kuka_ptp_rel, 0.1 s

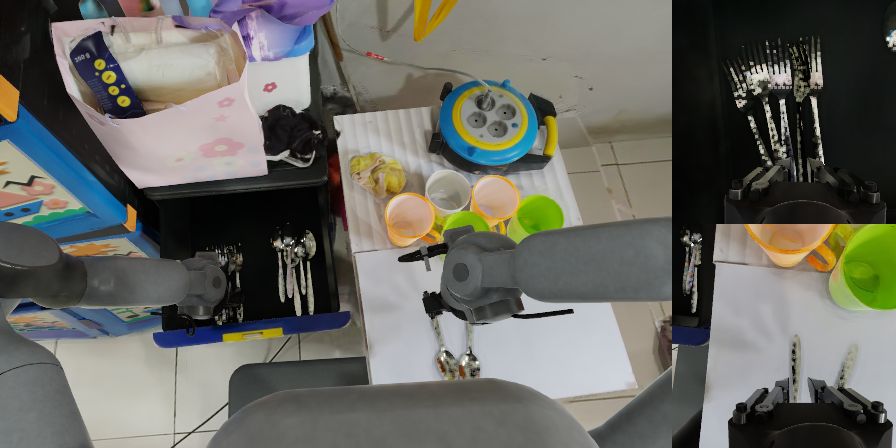R joints 77 52 -134 134 161 -15 35, 280 -210 66, 5 1 -100, 17 -99 0, 23. L joints 164 59 -67 -84 -139 6 -29, 388 212 -225, 15 0 -99, -4 -100 -1, 19. Camera 102 -17 976, 36 -2 -93, -6 -100 0

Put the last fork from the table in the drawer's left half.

R: GRIP(23.8)
L: PTP_REL {A1 -3.07, A2 -1.14, A3 0.23, A4 -3.32, A5 0.17, A6 0.90, A7 -1.20}
L: GRIP(20.5)
